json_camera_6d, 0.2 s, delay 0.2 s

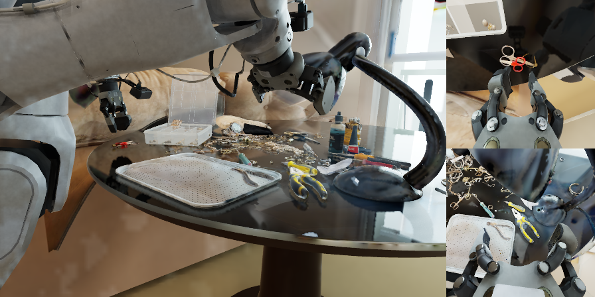R 129 -81 546, 45 44 78, 82 14 -55, 121. L -327 -63 952, 18 97 16, -26 20 -94, 33. Camera 198, 1 -98 -21
{"right": {"position": [0.129, -0.081, 0.546], "rotation": [0.353, -0.888, 0.295, 0.820, 0.142, -0.554], "gripper": 0.121}, "left": {"position": [-0.327, -0.063, 0.952], "rotation": [0.949, -0.124, -0.290, -0.262, 0.203, -0.943], "gripper": 0.033}}

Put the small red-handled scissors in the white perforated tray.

{"right": {"position": [0.129, -0.081, 0.546], "rotation": [0.353, -0.888, 0.295, 0.820, 0.142, -0.554], "gripper": 0.121}, "left": {"position": [-0.330, -0.037, 0.966], "rotation": [0.947, -0.121, -0.298, -0.270, 0.204, -0.941], "gripper": 0.031}}
